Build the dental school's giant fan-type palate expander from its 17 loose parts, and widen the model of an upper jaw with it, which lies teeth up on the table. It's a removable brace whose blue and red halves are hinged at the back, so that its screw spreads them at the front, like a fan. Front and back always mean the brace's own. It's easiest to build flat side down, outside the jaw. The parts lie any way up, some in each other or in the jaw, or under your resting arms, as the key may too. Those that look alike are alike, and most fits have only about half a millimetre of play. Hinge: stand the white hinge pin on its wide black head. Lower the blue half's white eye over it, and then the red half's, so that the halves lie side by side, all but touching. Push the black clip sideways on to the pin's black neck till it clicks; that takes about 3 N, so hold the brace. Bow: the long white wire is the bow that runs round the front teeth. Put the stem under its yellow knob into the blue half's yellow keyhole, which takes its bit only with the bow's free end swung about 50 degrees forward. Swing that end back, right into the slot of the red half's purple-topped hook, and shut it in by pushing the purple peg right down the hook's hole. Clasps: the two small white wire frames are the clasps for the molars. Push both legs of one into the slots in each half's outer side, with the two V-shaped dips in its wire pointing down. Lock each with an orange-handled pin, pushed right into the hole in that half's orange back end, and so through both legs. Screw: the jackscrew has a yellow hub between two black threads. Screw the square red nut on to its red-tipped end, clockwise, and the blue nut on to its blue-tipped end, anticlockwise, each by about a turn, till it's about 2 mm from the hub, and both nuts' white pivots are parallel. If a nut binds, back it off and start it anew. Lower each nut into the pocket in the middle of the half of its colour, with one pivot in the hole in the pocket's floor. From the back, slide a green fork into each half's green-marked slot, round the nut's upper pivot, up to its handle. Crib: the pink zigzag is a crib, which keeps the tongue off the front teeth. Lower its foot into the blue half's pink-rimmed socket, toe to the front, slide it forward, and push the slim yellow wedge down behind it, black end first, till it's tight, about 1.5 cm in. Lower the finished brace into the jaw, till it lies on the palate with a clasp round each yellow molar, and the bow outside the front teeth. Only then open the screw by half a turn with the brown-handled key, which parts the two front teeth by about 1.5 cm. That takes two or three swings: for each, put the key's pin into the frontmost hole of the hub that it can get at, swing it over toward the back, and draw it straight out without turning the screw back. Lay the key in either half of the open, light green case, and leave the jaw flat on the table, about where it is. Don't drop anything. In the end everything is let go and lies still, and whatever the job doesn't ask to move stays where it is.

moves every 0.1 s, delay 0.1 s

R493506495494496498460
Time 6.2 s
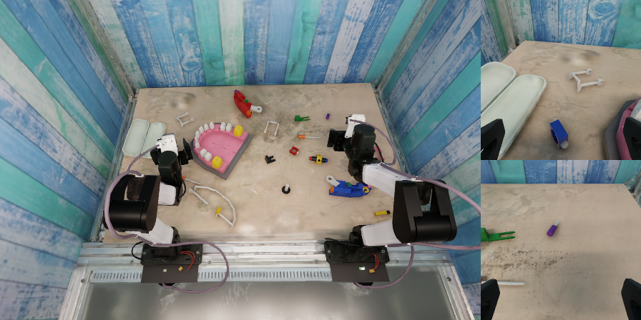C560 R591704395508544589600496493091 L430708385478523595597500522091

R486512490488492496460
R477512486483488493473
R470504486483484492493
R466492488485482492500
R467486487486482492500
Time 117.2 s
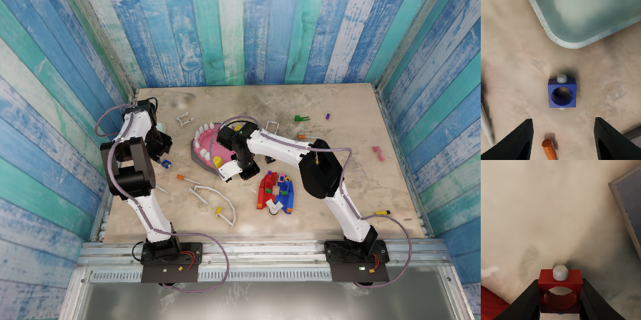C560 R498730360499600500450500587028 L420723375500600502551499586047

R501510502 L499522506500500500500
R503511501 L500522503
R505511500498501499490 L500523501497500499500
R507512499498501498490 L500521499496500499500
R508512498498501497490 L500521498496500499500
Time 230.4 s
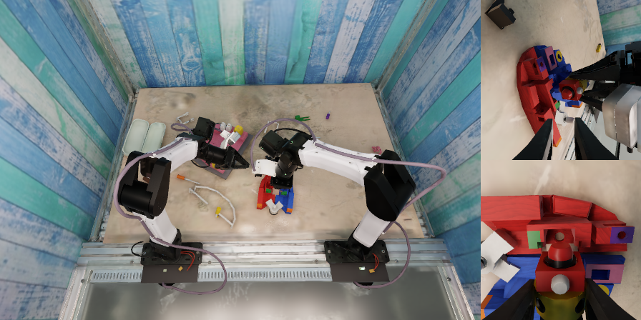C560 R527719347490599505517497599036 L502706361587548486542415468010

L497511514482519507492
L497516516481519505495
L505525507484514503500
L511531496487509502500
L516531489490506501500
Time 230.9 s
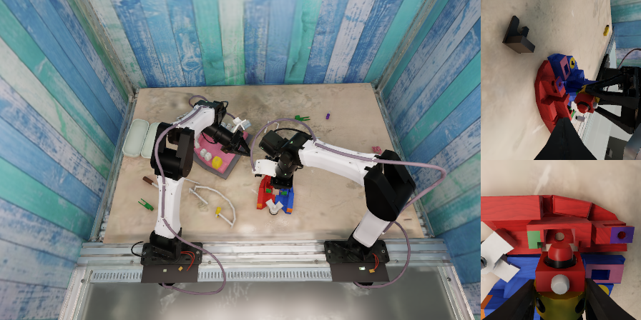C560 R527719347490599505517497599036 L504714371579549464541413470000

L517524493493504500500
L519524493495502500500
L518522495496500499500
L516521495496499499500
L514521492494499500500
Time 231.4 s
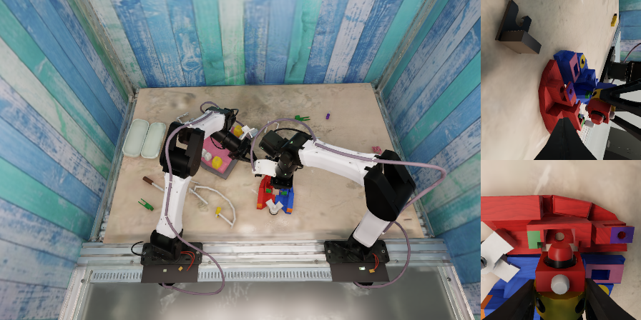C560 R527719347490599505517497599036 L511720368577550460540414469000

L510517494494498500500
L507516494493498500500
L506515493493498500500
L505513492493499499500
L506513491493499499500
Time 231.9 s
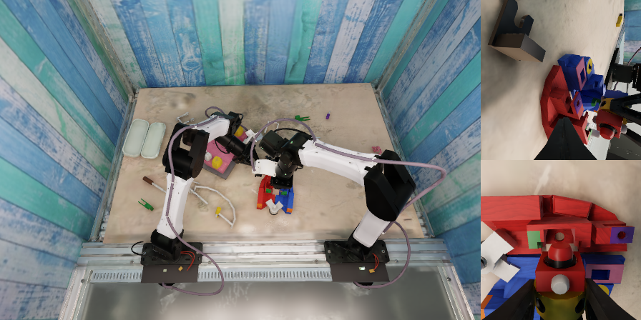C560 R527719347490599505517497599036 L514724366577550460541414470000

L506512491493500499500
L506512491493500499500
L505510492493499499500
L503510493493499499500
L501509494493499499500
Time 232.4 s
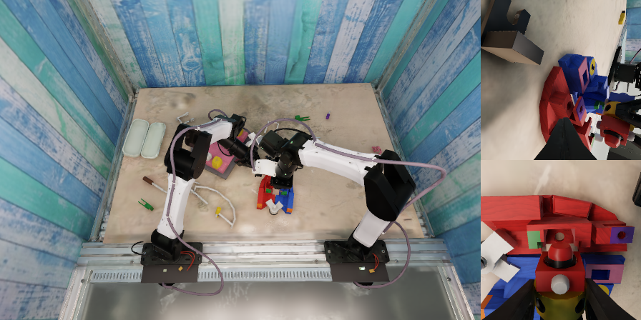C560 R527719347490599505517497599036 L516726364576550459541414470000

L501507496493499499500
L501507496493499499500
L501506496493499499500
L500506496494499499500
L500505497495499500500
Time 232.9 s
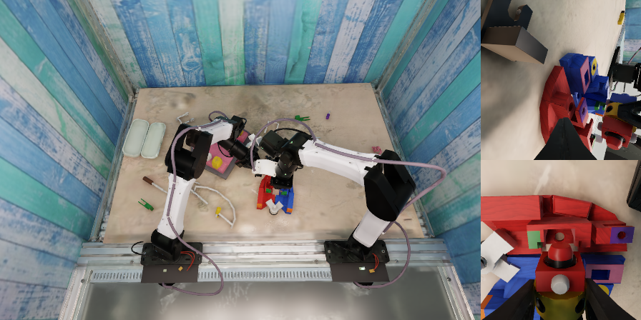C560 R527719347490599505517497599036 L517727364577548457540412473000

L499502498497500500500
L499501498
hold
hold
hold
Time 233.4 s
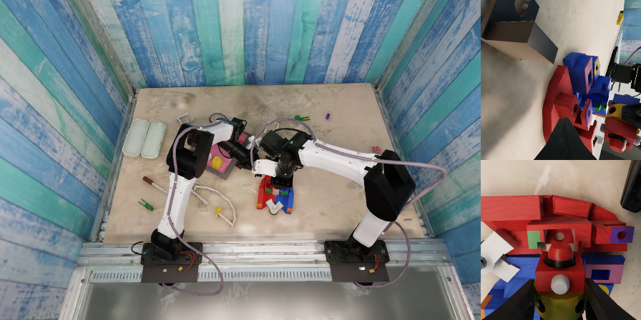C560 R527719347490599505517497599036 L517728364577547457540412476000

hold
hold
hold
hold
hold
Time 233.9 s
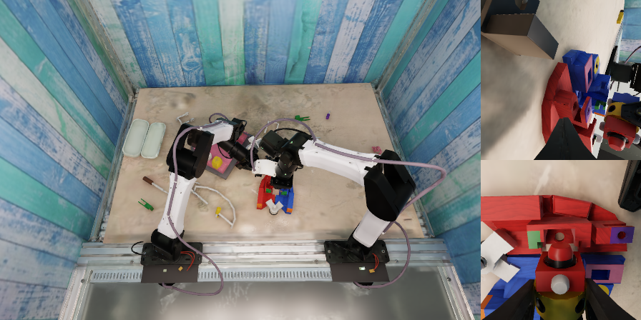C560 R527719347490599505517497599036 L517728363577547456540411476000

hold
L503501500
L506502499
L506502499
L507502498
L508503498
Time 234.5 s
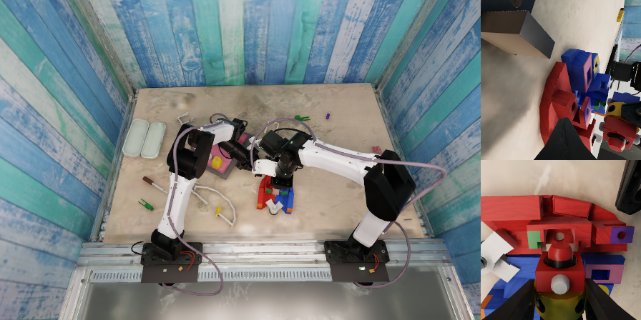C560 R527719347490599505517497599036 L518728362576547455540412476000

L508503499
L508503499
L507501500
L507500501
L505500501
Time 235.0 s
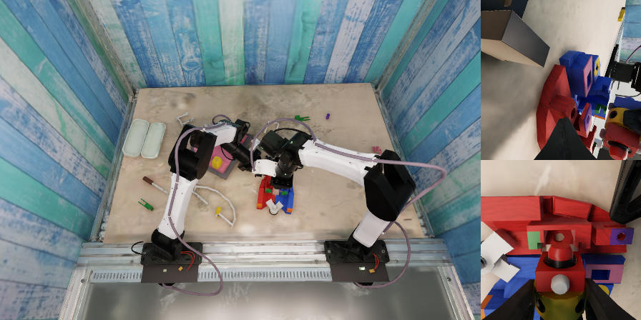C560 R527719347490599505517497599036 L519728361576547455540412476000

L505500501
L504500501
L503500501
L503499501
L503499501
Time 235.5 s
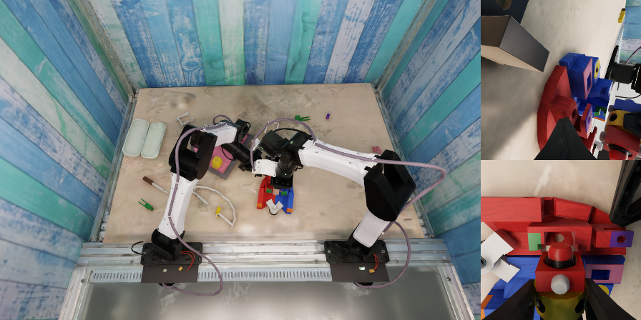C560 R527719347490599505517497599036 L520729361576547455541412477000

L503498501
L502497501
L501496501
L501496501
L501495501
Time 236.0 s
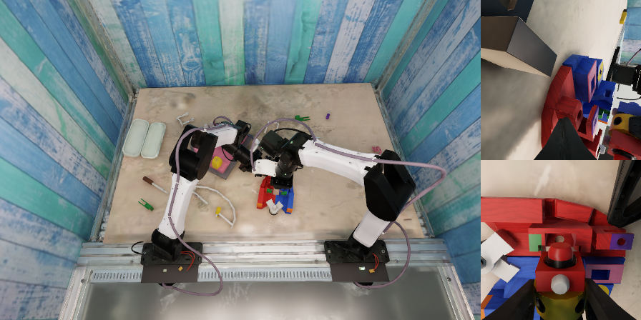C560 R527719347490599505517497599036 L520730361576547456541412477000

L501495501
L500495501
R500503500 L494493501
R500505500 L488492500500501500500
R501507499 L483489502
R502508499 L481488503
R502509499 L481487506
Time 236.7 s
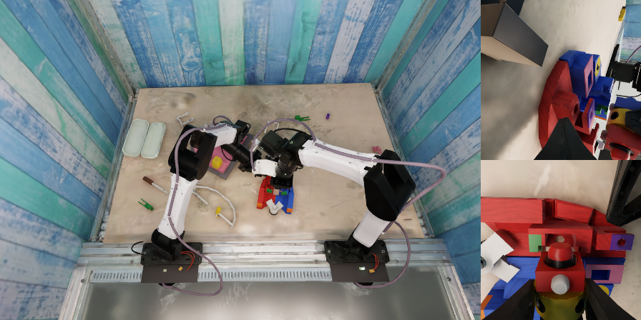C560 R527719347490599505517497599036 L518729360576547455540412477000

R502509498 L487488507
R503510497 L491489507
R504510496 L492489507
R504511496 L491490509
R504512496 L490491510
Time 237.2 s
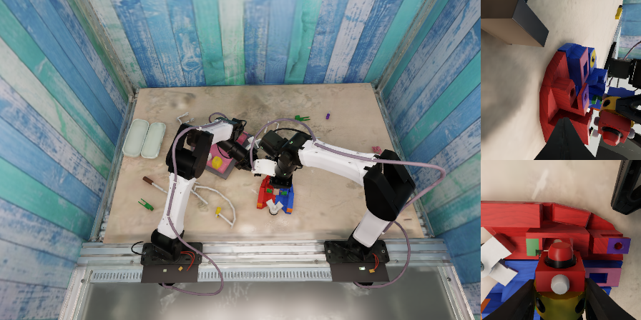C560 R526720347489599505517496599036 L516726362576546455539411476000

R504512496 L489493510500499501500
R505511496 L490496507
R505510496 L492499505
R505510496 L494499504
R504509495 L494499503
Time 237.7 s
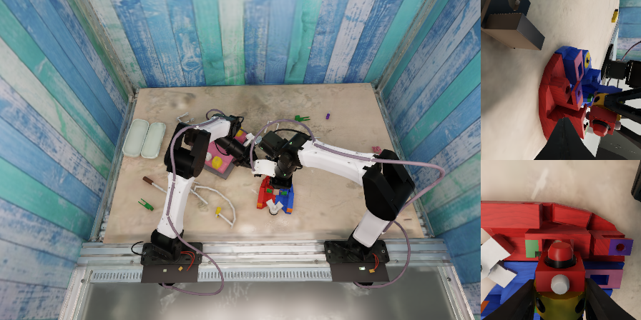C560 R526720348489599505517496599036 L514724364577546456539411476000

R504509495 L494499503
R504507496 L495499503
R502504499 L495500503
L496502502
L497505500
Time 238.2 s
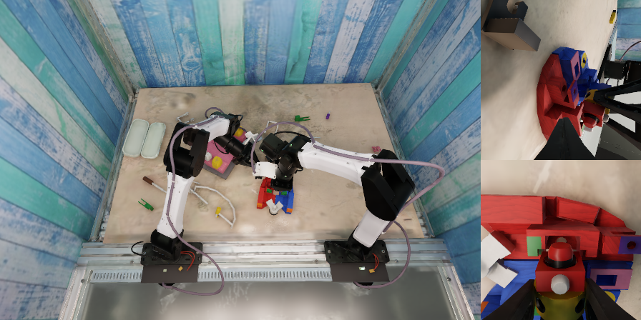C560 R528722346490599504517497599036 L513722365577546456539411476000

L498506499
L499506499
L500506499
L500505500
L500505500
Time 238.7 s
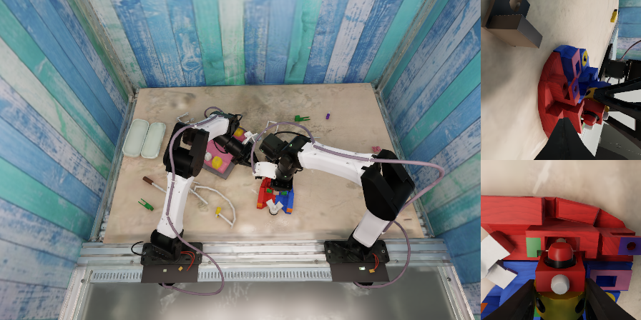C560 R527723347490599504517497599036 L513722365577547456540412475000

L500504500
L500503500
hold
hold
hold
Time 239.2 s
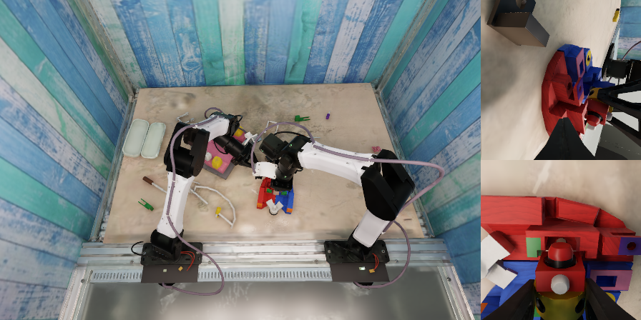C560 R527723347490599504517497599036 L513724365576547456540412476000

R500500500501500501490
R500501500501501501490
hold
R499498502
R499498502
R499498502
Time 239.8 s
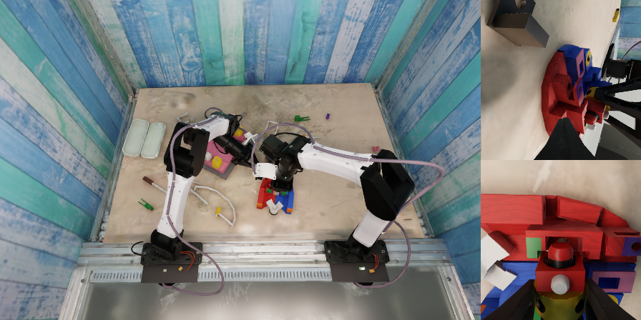C560 R528723346490599504517497599036 L513723365576547456540412476000

R499498501
R499498501
R499498501
R500498500
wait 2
R500498501
R500498501
R500498501
R499497501
R499496501
R499496501
R499496501
R499496502
R499496502
R499496502
R499496501
R499496501
R498496502
R498496502
R498497502
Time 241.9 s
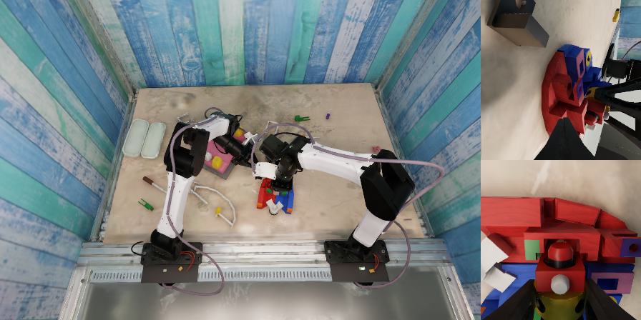C560 R527723347489599505517497598036 L513723365576547456540412476000

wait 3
R501501500
R501502500
R501504500
R501505499
R502507499
R503508498
R503508498
R502508498
R502508498
R502508498
R503507498
R502506498
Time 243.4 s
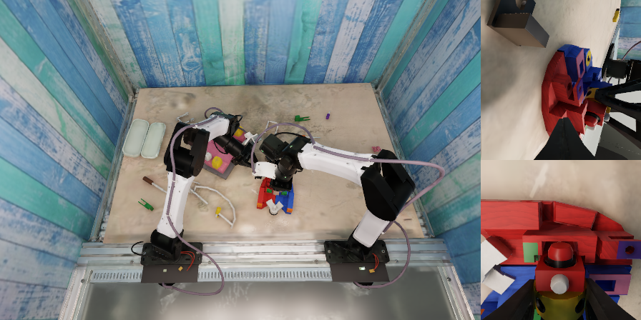C560 R527724347489599505517497598036 L513723365576547456540412476000

R501503499
hold
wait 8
R501504500
R501507500
R501509500
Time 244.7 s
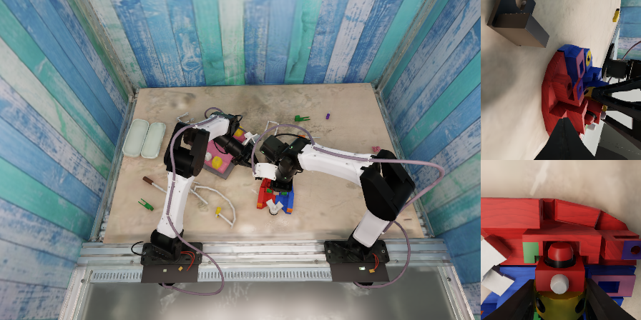C560 R528725346489599505517497598036 L513723365576547456540412476000

R499509501
R499510501
R499511501
R499510501
R499508501
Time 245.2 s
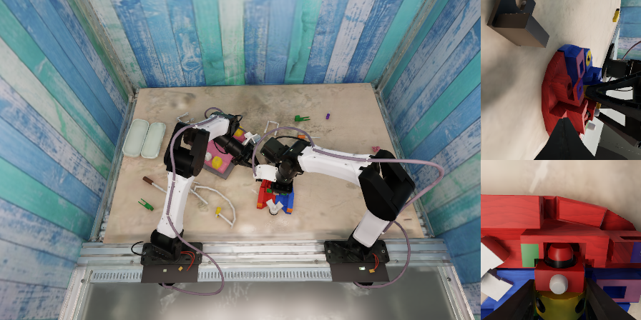C560 R528727346489599506517496598036 L513723365576547456540412476000

R499506501
R499506501
R499506500
R499506501
R500506500
R500505500
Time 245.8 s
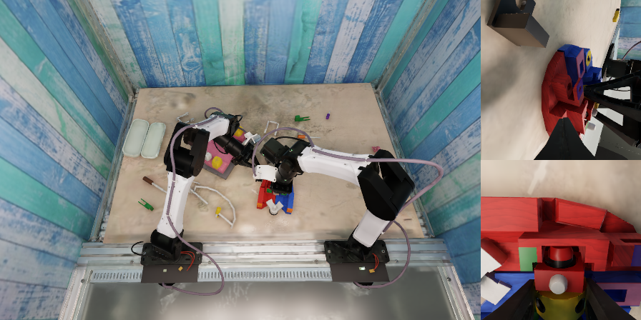C560 R528728346489599505517496598036 L513723365576547456540412476000

R500502500
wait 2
R499500501
R499501501
hold
R498499502
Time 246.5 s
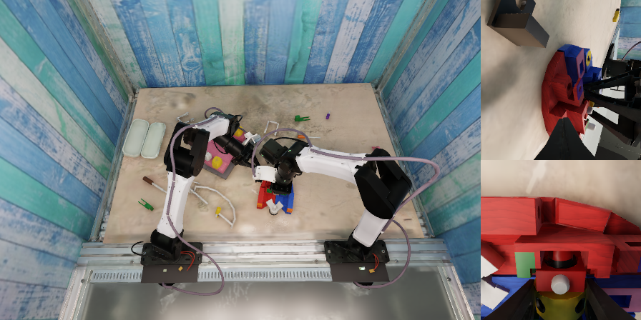C560 R528729346490599505517497598036 L513723365576547456540412476000

R499500502
R499501501
R498502501
R499503501
R500504501
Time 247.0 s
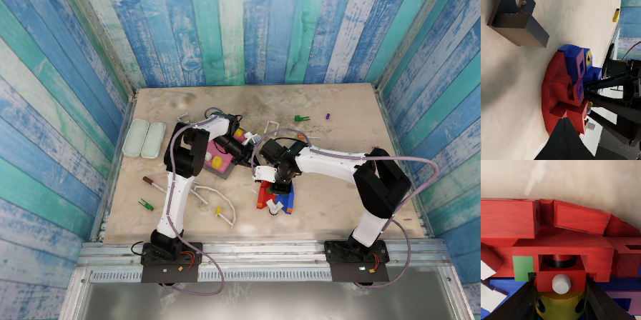C560 R527729347489599505517497598036 L513723365576547456540412476000

R501505500
R501504499
R501503499
R500502500
hold
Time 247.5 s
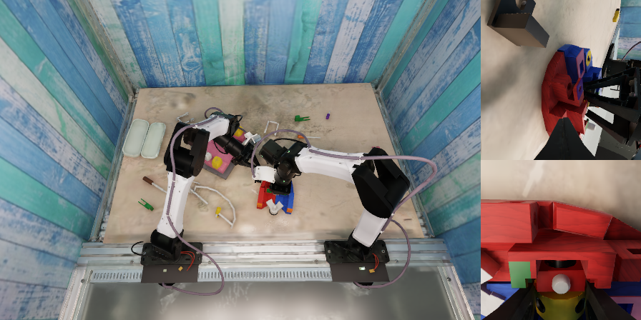C560 R527731347489599505517497598036 L513723365576547456540412476000

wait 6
R500501500500501500514
R500500500500501500508
R501501500500501500507
R501500500
hold
hold
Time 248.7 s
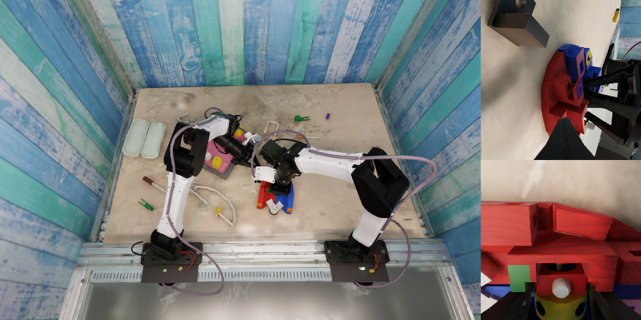C560 R527731347489599506517496598044 L513723365576547456540412476000

hold
L497491500
L494481500500501501500
L494480501503502502540
L494481501507504503540
R504493496499500498500 L495487499512506505531
R507487494498500498500 L496489499516508506507
R507480494 L498489500521509507500
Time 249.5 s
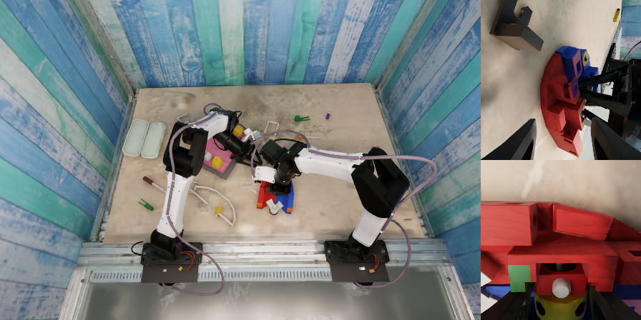C560 R527731347490599505517497598044 L511722367574551456542414471045

R506473495 L500486503526510506500
R505467497500500500500 L502485505529511506500
R506462497500501500500 L503488506530511506500
R510454498500504500500 L503492508531511506500
R514447499501507500500 L502495510531510506500
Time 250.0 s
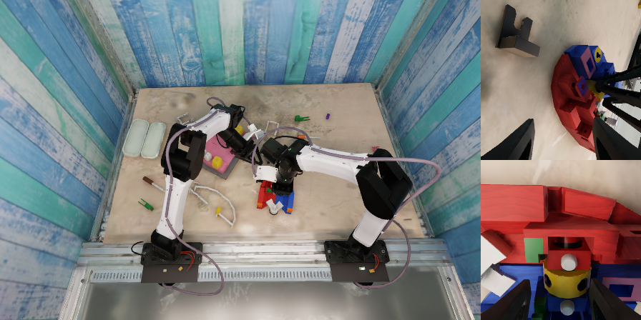C560 R529725345492600503517499598044 L512720369565567464544429446045

R523446503502514501500 L502496510530509506500
R532449505502519502500 L502495510529508506500
R529462504501517502500 L501493509524506505500
R532466503501518501500 L501492510525505504500
R533467503501520501500 L502491512527505504500
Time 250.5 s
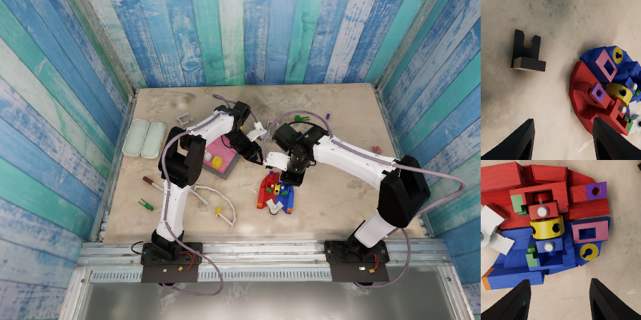C560 R538712348491600505535498594044 L512721371557579477543448427045

R538464504502523502500 L502490513529505505500
R541461504503524502500 L505487516531506505500
R541462502503524502500 L506486518533505504500
R541464500503524502500 L505486519533504504500
R541467498503525502500 L504485519532503504500
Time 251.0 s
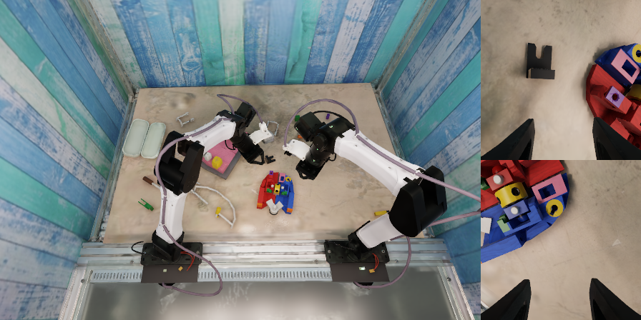C560 R553704351492599508562498578044 L513721373550587495541472413045

R541468497503524502500 L505483520532502503500
R541469496503524502500 L504483515527502502500
R541470495503524501500 L503484510522502501500
R540472494504524501500 L503483510517501500500
R539474492504524501500 L503484509513500499500
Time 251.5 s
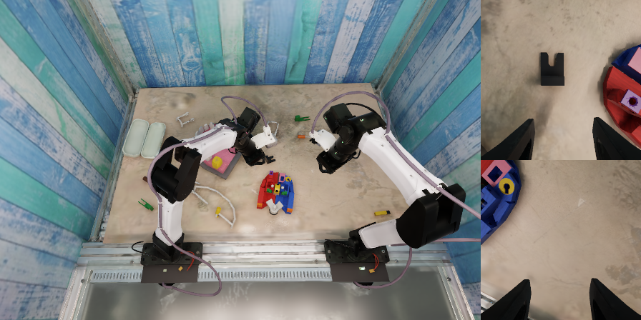C560 R569697352494599512584499554044 L514721374545589511538492408045

R539476491504524501500 L503484509511500498500
R538477490504524501500 L502484507510500498500
R537480489504524501500 L502484506510500498500
R536481489504524501500 L502485506510500498500
R536483488504524501500 L503486505508500498500
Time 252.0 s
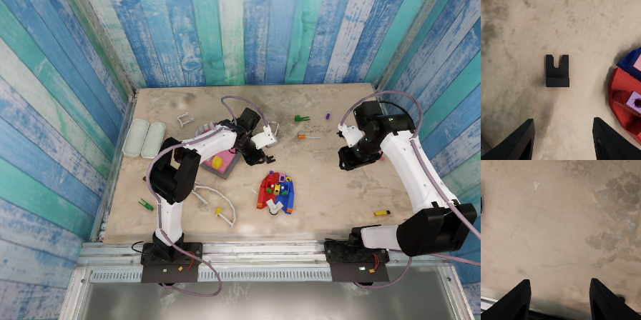C560 R584693351497599516597499524044 L513720375545588515538496408045

R535485486504524501500 L503490505506500499500
R533486485504523501500 L502496503
R529488485504521501500
R520491486503516501500 L499502500
R515493487502513501500 L499502499
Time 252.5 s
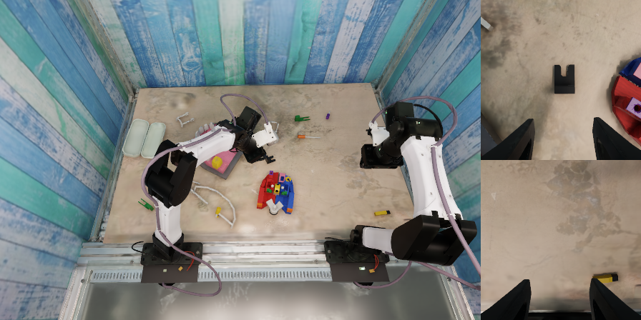C560 R598690349501598519600500494044 L514717377546586520538501408045

R513494488502511501500 L500502499
R512495488502511501500 L500502499
R510495488502509500500
R507495490502507500500
R506495490502507500500
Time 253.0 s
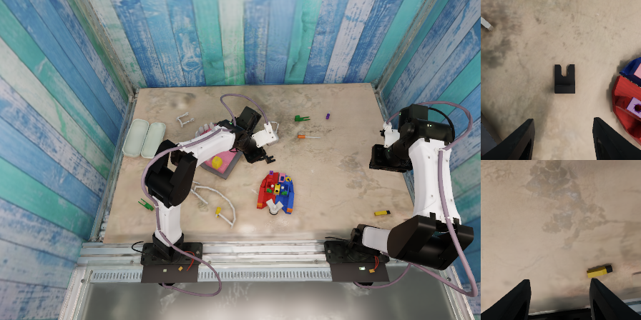C560 R604689347504598520598500482044 L514717377546586520538501408045

R506495491502507500500
R506495490502507500500
R506495491502506500500
R503495492502504500500
R500495493502502500500
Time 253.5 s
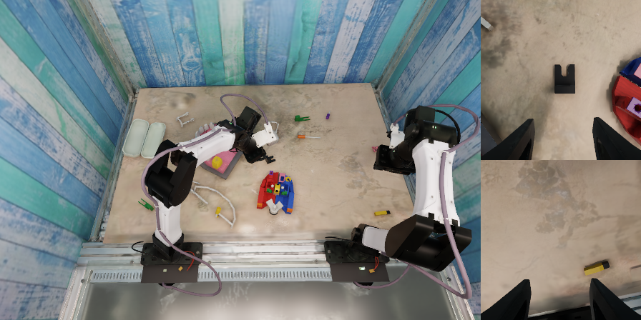C560 R607690346505598520597500475044 L514717377546586520538501408045

R499495494
R498495494
R498495494
R499496494
R499498495
